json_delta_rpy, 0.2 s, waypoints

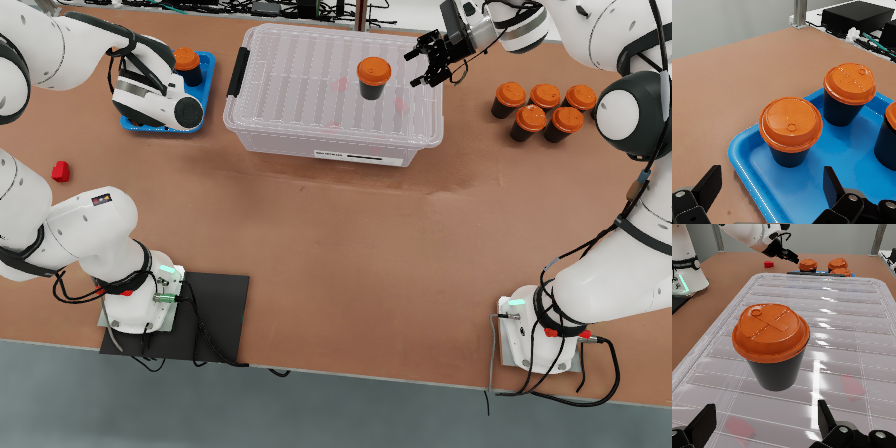R 570 -133 248, -16 80 -58, 98 19 0, 89. L 475 605 138, 48 67 -58, 81 -59 -1, 89. Camera -202 -2 1038, 37 2 -93, 9 -100 1

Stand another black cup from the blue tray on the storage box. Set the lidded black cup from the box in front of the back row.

{"right": {"position": {"x": 2.1, "y": 0.1, "z": 0.1}, "rotation": {"roll": 0.1, "pitch": 0.0, "yaw": -0.1}, "grip": 1.00}, "left": {"position": {"x": 17.7, "y": 1.7, "z": -50.1}, "rotation": {"roll": -0.2, "pitch": -0.7, "yaw": -1.0}, "grip": 1.00}}
